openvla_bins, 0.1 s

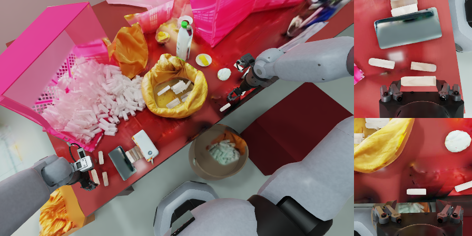R 280 -105 861, -10 25 96, 82 -53 22, 85. L -375 271 795, 1 38 93, 45 83 -34, 71. Camera 907, 0 -39 -92

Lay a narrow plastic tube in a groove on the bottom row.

128 128 128 128 128 128 241 152 110 137 135 135 117 168
